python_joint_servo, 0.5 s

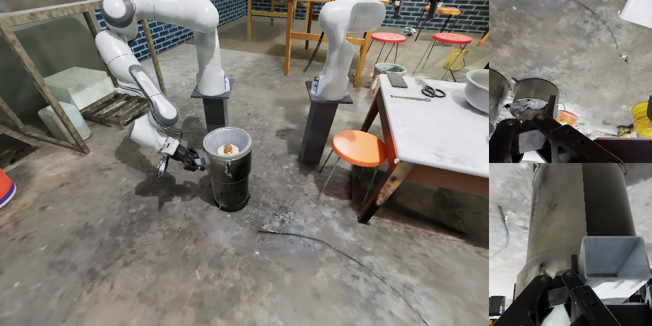R joints -72 77 34 -122 -26 149 -124, 355 -305 262, -16 70 -70, -98 -20 3, 50. L joints 2 -63 9 -160 2 125 5, 345 364 864, 47 -2 -88, -2 100 -3, 87. Camera 1082 -33 984, -72 -7 -69, -9 100 0
right.servo_j([-1.253, 1.351, 0.586, -2.124, -0.447, 2.595, -2.159])
right.gripper.move(0.050)
left.servo_j([0.043, -1.102, 0.148, -2.800, 0.042, 2.187, 0.083])
left.gripper.move(0.087)

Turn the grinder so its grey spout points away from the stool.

right.servo_j([-1.402, 1.368, 0.512, -2.271, -0.452, 2.705, -2.209])
